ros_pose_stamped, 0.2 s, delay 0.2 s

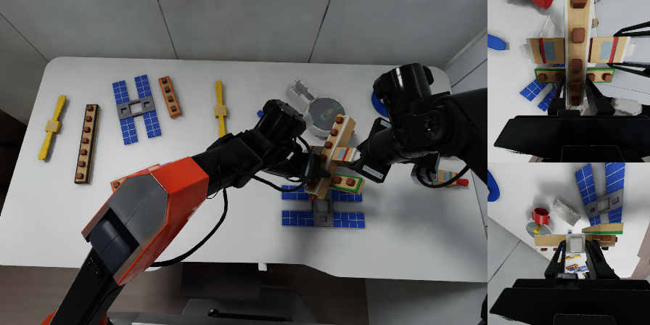R 381 -187 166, 15 14 -98, -93 37 -9, 31. L 357 -127 117, 2 -81 -59, -31 -57 76, 31. Camera 178 23 690, 32 2 -95, 8 -100 0
right_pose: {position: {x: 0.3806, y: -0.1869, z: 0.1664}, orientation: {x: -0.563, y: 0.820, z: 0.015, w: 0.100}}
right_gripper: {position: 0.0306}
left_pose: {position: {x: 0.3569, y: -0.1273, z: 0.1174}, orientation: {x: 0.881, y: -0.135, z: 0.081, w: 0.446}}
left_gripper: {position: 0.0311}

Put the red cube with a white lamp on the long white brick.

right_pose: {position: {x: 0.3816, y: -0.1839, z: 0.1617}, orientation: {x: -0.561, y: 0.822, z: 0.016, w: 0.099}}
right_gripper: {position: 0.0000}
left_pose: {position: {x: 0.3568, y: -0.1261, z: 0.1159}, orientation: {x: 0.883, y: -0.133, z: 0.079, w: 0.442}}
left_gripper: {position: 0.0000}
